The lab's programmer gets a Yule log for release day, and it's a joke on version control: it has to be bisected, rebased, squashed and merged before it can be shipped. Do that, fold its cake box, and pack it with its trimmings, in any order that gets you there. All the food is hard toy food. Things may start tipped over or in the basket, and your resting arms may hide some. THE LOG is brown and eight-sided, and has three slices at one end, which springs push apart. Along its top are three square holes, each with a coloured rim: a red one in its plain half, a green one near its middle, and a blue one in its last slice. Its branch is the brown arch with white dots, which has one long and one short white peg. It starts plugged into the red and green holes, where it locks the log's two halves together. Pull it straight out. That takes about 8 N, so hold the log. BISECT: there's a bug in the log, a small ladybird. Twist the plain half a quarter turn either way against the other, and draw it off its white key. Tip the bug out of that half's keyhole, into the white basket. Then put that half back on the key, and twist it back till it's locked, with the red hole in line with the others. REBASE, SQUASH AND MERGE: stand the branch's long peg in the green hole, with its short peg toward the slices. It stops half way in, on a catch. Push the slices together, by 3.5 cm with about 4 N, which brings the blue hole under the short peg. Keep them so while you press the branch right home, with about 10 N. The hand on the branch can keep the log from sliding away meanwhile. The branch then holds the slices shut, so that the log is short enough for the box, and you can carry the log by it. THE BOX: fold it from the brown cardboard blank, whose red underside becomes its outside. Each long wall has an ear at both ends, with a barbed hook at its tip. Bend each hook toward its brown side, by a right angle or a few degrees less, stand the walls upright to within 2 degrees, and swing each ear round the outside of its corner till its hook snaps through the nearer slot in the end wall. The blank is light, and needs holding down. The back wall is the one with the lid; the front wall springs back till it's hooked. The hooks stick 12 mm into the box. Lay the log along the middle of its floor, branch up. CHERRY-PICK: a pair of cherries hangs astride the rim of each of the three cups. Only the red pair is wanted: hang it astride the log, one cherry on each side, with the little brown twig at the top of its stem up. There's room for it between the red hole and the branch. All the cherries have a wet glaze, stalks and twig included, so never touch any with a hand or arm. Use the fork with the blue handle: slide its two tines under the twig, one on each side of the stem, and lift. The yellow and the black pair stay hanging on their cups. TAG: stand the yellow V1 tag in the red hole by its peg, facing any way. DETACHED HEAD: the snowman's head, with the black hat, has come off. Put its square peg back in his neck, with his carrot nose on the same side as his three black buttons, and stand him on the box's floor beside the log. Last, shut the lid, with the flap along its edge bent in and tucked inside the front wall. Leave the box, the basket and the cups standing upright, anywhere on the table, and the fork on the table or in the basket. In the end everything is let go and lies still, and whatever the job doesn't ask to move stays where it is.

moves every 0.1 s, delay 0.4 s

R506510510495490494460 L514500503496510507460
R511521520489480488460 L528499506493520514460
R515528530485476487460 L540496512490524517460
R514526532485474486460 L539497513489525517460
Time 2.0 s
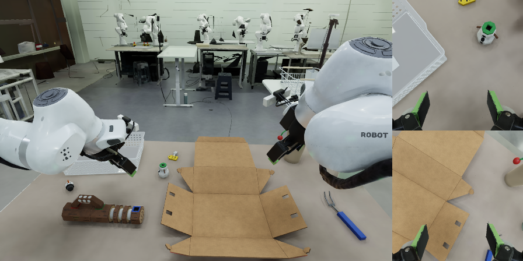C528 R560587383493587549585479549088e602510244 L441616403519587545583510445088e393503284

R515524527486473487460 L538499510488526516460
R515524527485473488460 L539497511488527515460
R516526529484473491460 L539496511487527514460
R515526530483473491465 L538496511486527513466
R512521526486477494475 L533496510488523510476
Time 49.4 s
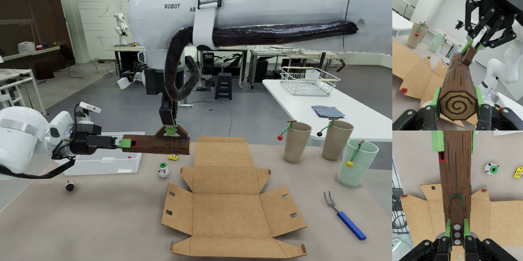C528 R483572387501600500507500600016e570515307 L457582389600499494495438422051e389505302

L500499500472500502490
L500499500472500502490
L500499500474500501490
L500499501477500501490
L500499501488500500490
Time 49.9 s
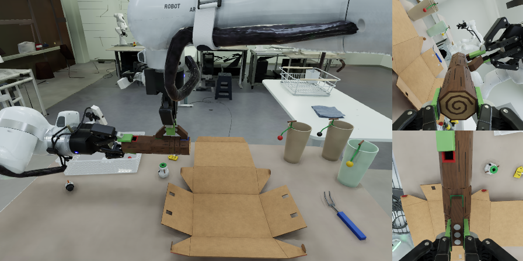C528 R483572387500600500507500600016e570515307 L457582389600499494497406467051e389505303

hold
hold
hold
hold
L500499500500500500523
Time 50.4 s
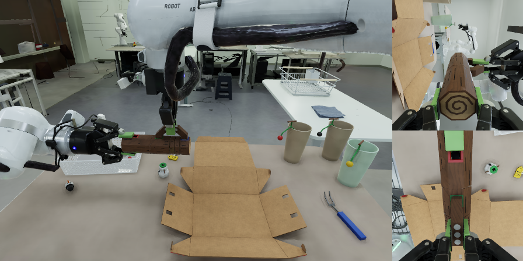C528 R483572387500600500507500600016e570515307 L457582389600499494500400502051e389505303

L500499500500500500523
L500499500500500500523
L499501500500500500516
L499501500500500500506
hold
hold
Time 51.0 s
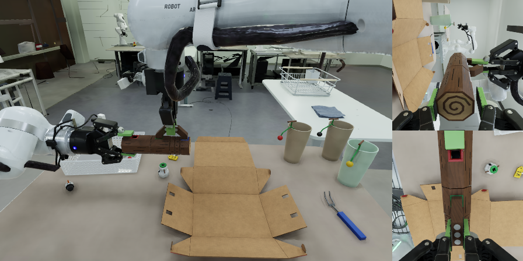C528 R483573387501600500507500600016e570515307 L457582389600499494499400502063e389505303

L500502500
L500502500
hold
hold
hold
hold
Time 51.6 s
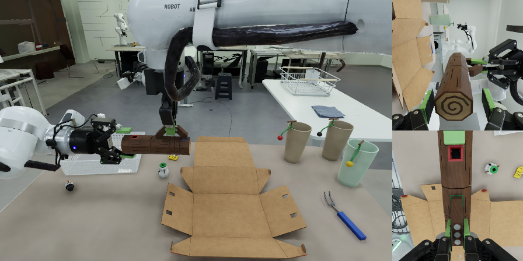C528 R483572387501600500507500600016e570515307 L457582389600499494499400502074e389505303

hold
L481501501
L462501502
L457499502
L469499501
R518511496500499500490 L489501500
R537523492500498500490 L496501500
R555534488501498501490
R557537486501498502490
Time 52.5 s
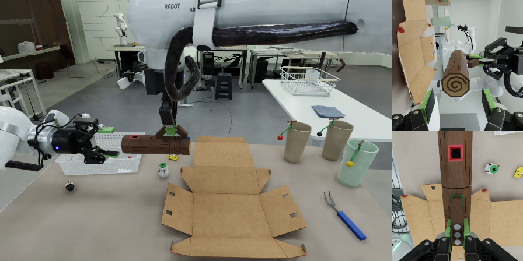C528 R483572387501600500507500600016e571514306 L444582390600499495499400502074e388505305

R557539485 L509509495500500512460
R557539486501498502490 L518520491501500525460
R558537487501498502490 L525522488502499532460
R558537486 L524524486502499532460
R547534488500499502490 L524530487502499533460
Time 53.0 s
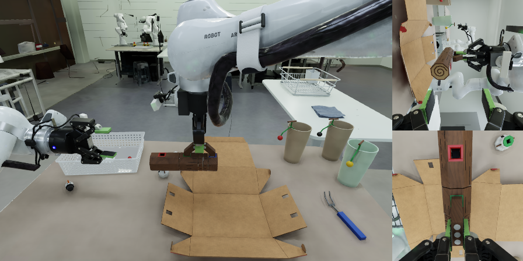C528 R505586382501600500504500600016e583507293 L442583390600501494502400502073e388505304

R537532492501498502490 L526528489502499533460
R518531496 L524526489502499533470
R507532498 L522527489501499534480
R499526501 L522526490502499534490
R499519502 L522526490502499534500
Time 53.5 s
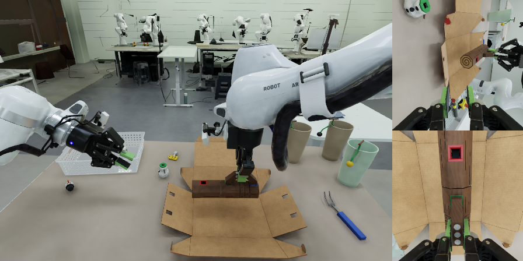C528 R533604376500600501502499600016e594503279 L455596384583555495555416499025e381504285

R500510501 L521527492502498533500
R500508500 L521525493502498534500
R500505501 L517520495502499528500
R500502502 L514515496502499523500
L505507500501499512500
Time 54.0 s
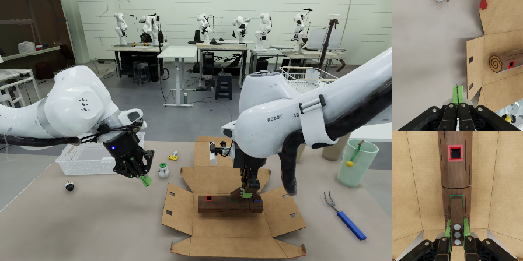C528 R536617375499600501501499600016e594503280 L467611378537593498593463498000e390503284

L500501501501499504500
L497498503
L498499500
hold
hold
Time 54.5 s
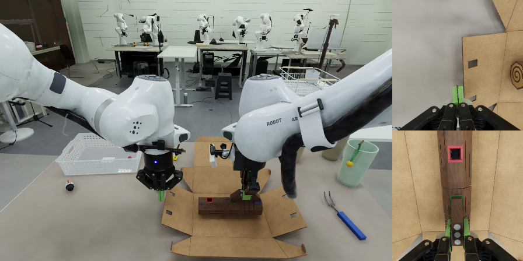C528 R536618375499600502501499600016e594503281 L475619375499600501600501498000e403504293

hold
hold
R500500500500500500518
R500500500500500500518
R500500500500500500518
R500501499500500500509
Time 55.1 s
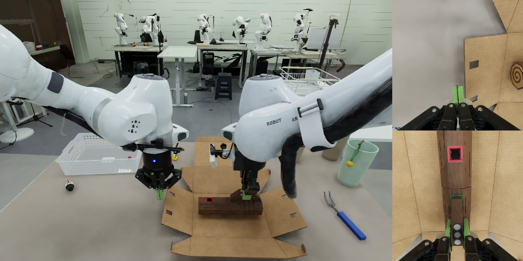C528 R537618375499600502501498600016e594503281 L475619375500600501600500498000e402504293

hold
hold
hold
hold
hold
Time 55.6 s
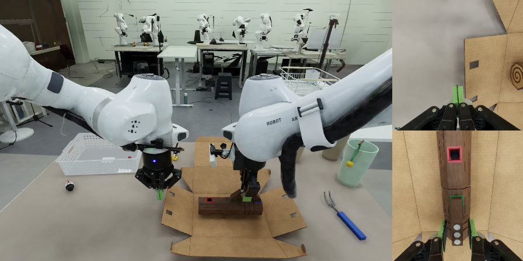C528 R536618375499600502501498600034e594503281 L474619375500600501600500499000e402504293

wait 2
R503482499500503500466
R505464499500505500466
R523452498499523500470
R538455497498540500480
R547476499498545500490
R543489498499546500500
R543507497499546500500
R544513497500546500500
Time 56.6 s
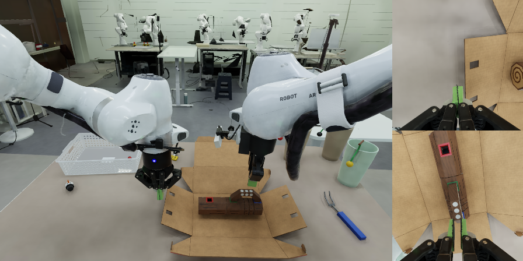C528 R542604375499600502526498597006e597503274 L474619375500600501600500499000e402504293

R541528498500544500500
R539541499500542500500
R529542500500532500500
R522533501501523500500
R508514500500511500500
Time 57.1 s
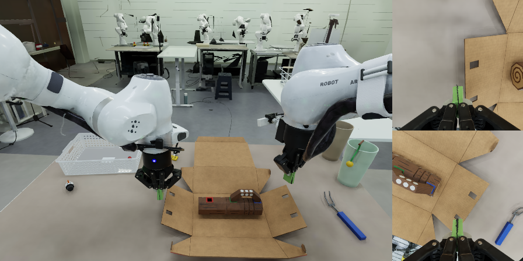C528 R566604374500600501591500542000e599504265 L474619375500600501600500499000e402504293

R502504500
R498498501
hold
hold
hold
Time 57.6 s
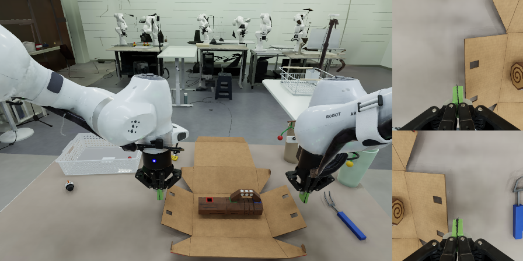C528 R578619374500600501600500499000e597504267 L474619375500600501600500499000e402504293

R499514499 L499513500
R499528498499501501500 L499527500499500500500
R499535498 L500534501
R499531499 L501530502499500501500
R496506500 L504506502
R493489501 L507489501
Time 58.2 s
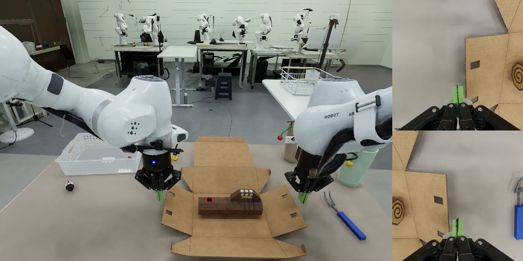C528 R578622374500600500600500499000e597504269 L474622375500600501600500499000e403504294

R489478501 L511479501
R488479499 L512480499
R487483499 L513484500
R486483500 L514484500
R482483500 L518484500
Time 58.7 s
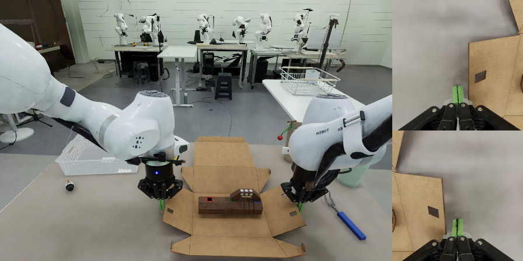C528 R576628374500600500600500499000e596503273 L475628375499600500600501499000e406505298

R480484500 L520484500
R477486500 L525487500
R474488500 L526491500
R475492500 L525495501
R477496501 L523498501
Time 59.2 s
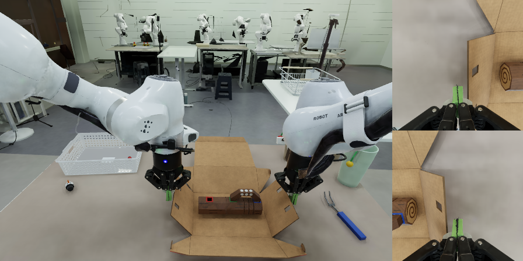C528 R570620374500600500600500499000e596504269 L482619375499600500600501499000e406505297

R483499501 L518500501
R485500501 L515500500
R487499500 L513501500
R486500500 L514501500
R490500500 L510501501
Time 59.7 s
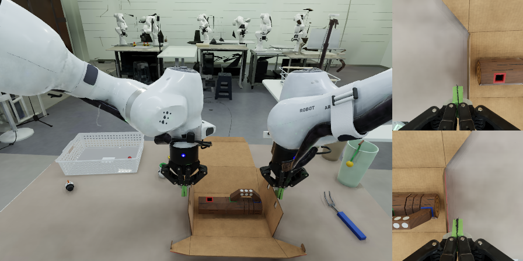C528 R559615374500600500600500499000e595504270 L493615375499600499600501499000e410506301

R494500500 L505501501
R505495500 L494495501
R513490500 L486490501
R513476500500502501500 L485478505499504499500
R507466499500503501500 L491471508499507498500
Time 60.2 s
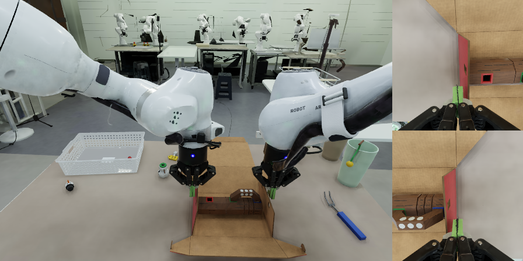C528 R554616374500600500600500499000e594503271 L498615375499600499600501499000e412507303

R483457499499513505500 L498485525497521496500
R484475499498512504500 L499500522497520497500
R475474501498516506500 L500513532495524495500
R486487502499512504500 L502506520497519496500
R470486503498519507500 L501505531496524494500
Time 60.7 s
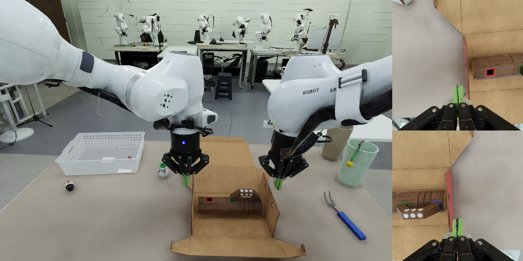C528 R556605374497600500600503492000e595504267 L493606378502600499599498488000e409506300

R481499499497516505500 L499505521498520496500
R466497503497521508500 L501509533497525494500
R480496503498516505500 L500506521498520496500
R467507503496520508500 L500508534497525493500
R457519503492531511500 L500510540498537490500
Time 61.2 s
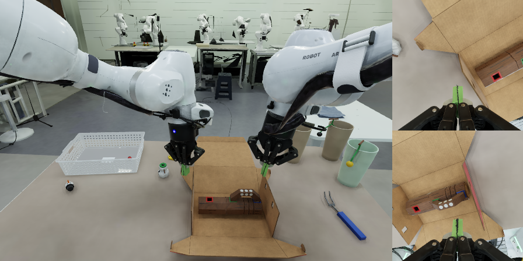C528 R544595374486599499592512463000e595504266 L493609391508599491586489450000e412509310

R467516503495520508500 L501508533497525492500
R475524502496515505500 L500509534497524492500
R475531502493521507500 L503507536500536488500
R471540502494518507500 L500509540498532489500
R478532503496512505500 L497512535497523492500
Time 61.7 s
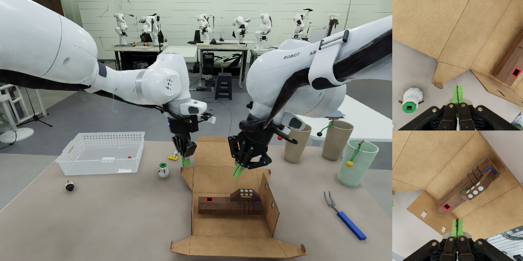C528 R526599375471596499567520428000e593504271 L492614408515597482549477416000e415517324

R492509503499506502500 L504502512500512496500
L503498502501503500500
L498500498
L499502500
L500502501
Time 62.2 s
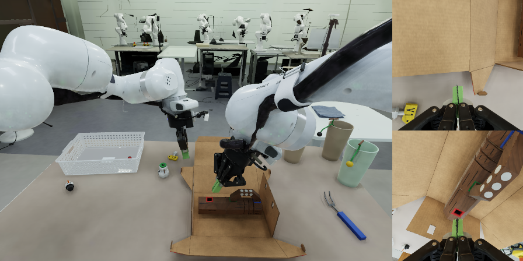C528 R514613376462592499543517411000e590504281 L492618424521594472500471404000e417530342

L500502501
L499502501
L499502501
hold
hold
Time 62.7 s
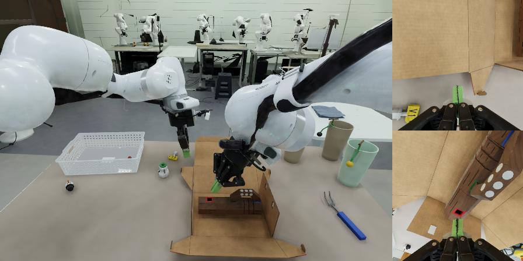C528 R514613376462592500542517411000e589504281 L492618424520594472499472404000e417531342

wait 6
R500511498 L504515495
R499523497500499499500 L508530491
R498524499 L510539489
R496515501 L508534490500501499500
R498506501 L503515495
R499507500 L501503498
R499506501 L500492495
R499506500 L499489488
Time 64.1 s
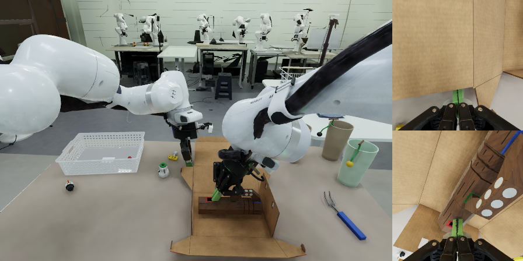C528 R515621375463593499543517411000e588504284 L495630421519594472499472404000e419532343

R499506500 L499485484501500498500
R499506500 L500483485501500496500
R499506500 L500482484502502494500
R499506500 L500482482503503494500
R499506500 L501483479509506492500
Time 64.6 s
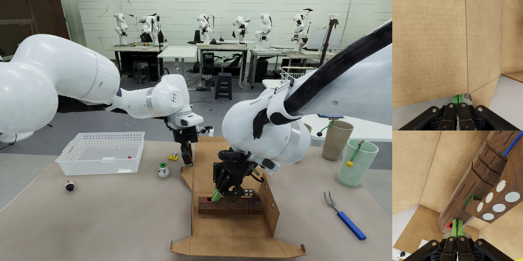C528 R514621375463593500543517411000e588504285 L495630418520594472498472404000e418530341

R499506500 L501483476512509490500
R499506500 L501486472517511490500
R499506500 L501489470519512491500
R499506500 L500494473515508494500
R499506500 L499498477508505497500
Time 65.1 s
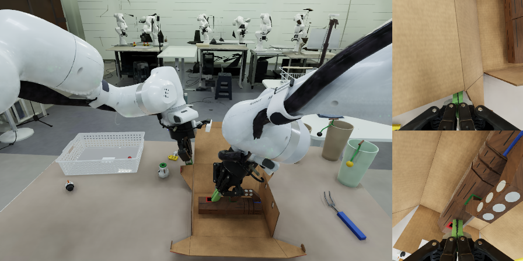C528 R514621375463593500543517411000e588504285 L496621411528594480488483402000e414520330

R499506500 L501500485503503499500
R499506500 L502500485
R499506500 L502500482
R499506500 L502500481
R499506500 L502500487
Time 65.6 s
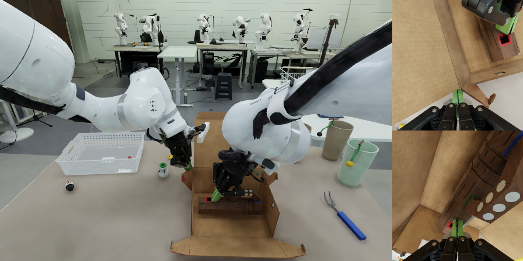C528 R514621375463593500543517411000e588504285 L496616401536593499473509404000e409509312

R499506500 L502501490
R499507500 L501501499
R500507500 L499501506
R500507500 L492502506
R500507500 L485503504500502499500
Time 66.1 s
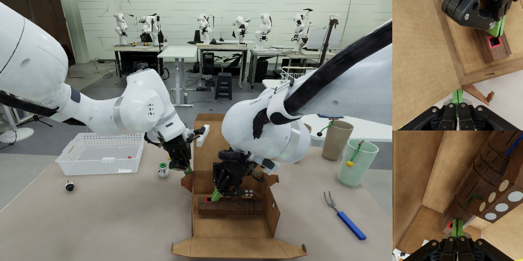C528 R514621375463593500543517411000e588504285 L495616397537593500473510404000e408508309

R500507500 L480503496501503500500
R500507500 L480502493
R500507500 L488501495
R500507500 L496501498
R500506500
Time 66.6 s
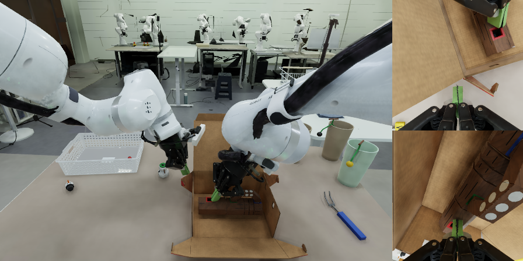C528 R514621375463593500543517411000e588504285 L492617399537593498471510405000e408508310

R500507500
R500507500
R500507500
R500507500
R500507500
R500507500
R500507500
R500507500
R500507500
R500507500
R500506500 L501498491498494499500
R500507500 L503497483496488499500
R500507500 L505497480496487500500
R500507500 L508499484497489501500
R500507500 L509501490496490500500
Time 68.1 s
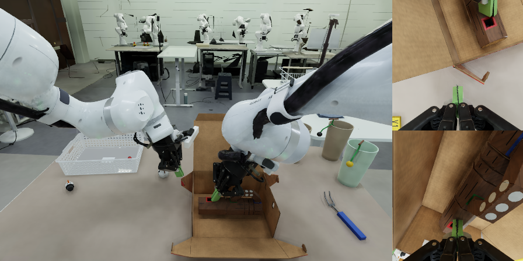C528 R514621375463593500543517411000e588504285 L488617397537593498472510405000e406507307

R500507500 L509501491496490500500
R500507500 L508500493497493500500
R500507500 L507500495499497501500
R500507500 L506499497499498501500
R500507500 L507499498
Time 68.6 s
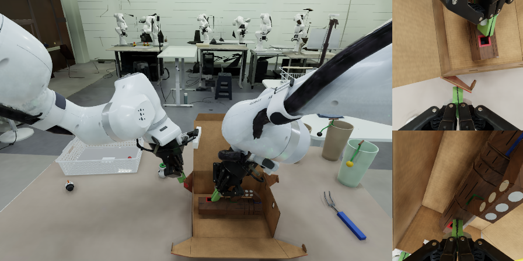C528 R514621375463593500543517411000e588504285 L491617390538593500492503400000e406505302

R500507500 L508500498
R500507500 L508500498499499500500
R500507500 L507500498
R500507500 L505500499
R500506500 L503500499
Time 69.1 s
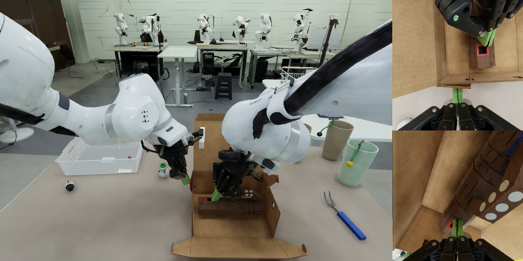C528 R514621375463593500543517411000e588504285 L494617388537593500498501400000e407505301

R500506500 L503500499
R500494500 L495496499
R500482500 L487493499
R507467500 L483481494
R514460500500501498500 L484472488
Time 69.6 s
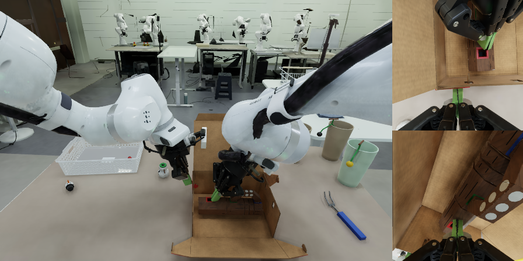C528 R514621375463593500543517411000e589504284 L495617387537593499499500400000e407505301

R536477500499502494500 L493468473497491502540
R551493500498503491500 L495471464494482505540
R548508500498503492500 L500484455492473508540
R522505500500501497500 L500494471494480506540
R512506499500500498500 L502500470493478507538
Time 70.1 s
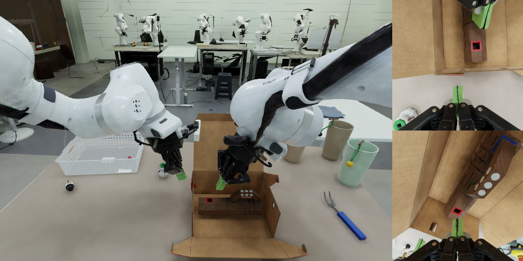C528 R519609375465594500543516411000e591504277 L490608384537593499501499400002e404504293

R508503500 L500500483494482505528
R507506501 L503502467495476508519
R498508500 L503507459493466509509
R498507501 L501508467495477508500
R498507502 L503509467497475507500
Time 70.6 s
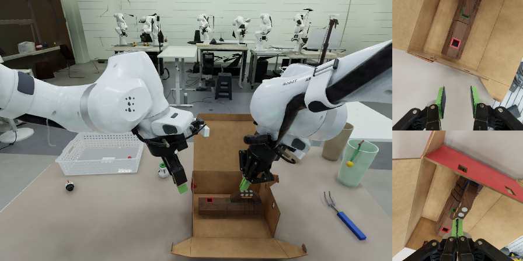C528 R535610375474596499541511409000e592504272 L491602367528596500540488409046e402504278

R497507501 L500514464495465508500
R498507500 L502513467497477507500
R498507500 L503514469500478507500
R498507499 L501523467497467508500
R498507499 L505529461498471509500
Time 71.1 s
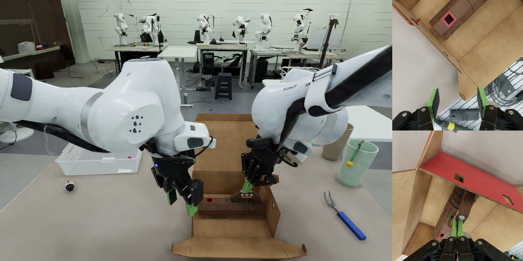C528 R537613375474597500541510409000e592504272 L493606349515599500581487442060e402505269

R498507499 L506520471500479506500
R498507499 L500508493500489502500
R498507499 L499503499
R498507499 L499499502
R498507499
